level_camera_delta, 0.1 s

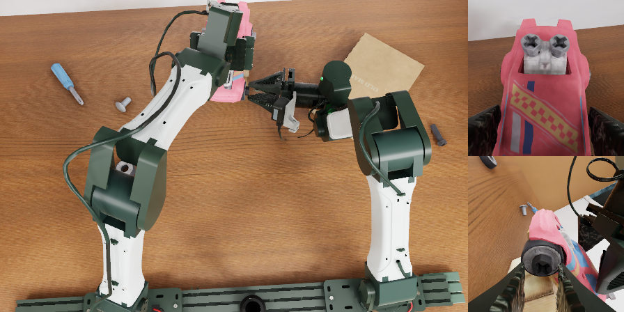R 34 789 436, -99 3 12, 3 -88 47, 33. L -29 741 525, 9 70 71, 99 -1 -12, 86. Camera 886, -1 94 33, 100 1 0

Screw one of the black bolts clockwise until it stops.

R497499500501500500501 L500508499498501502490
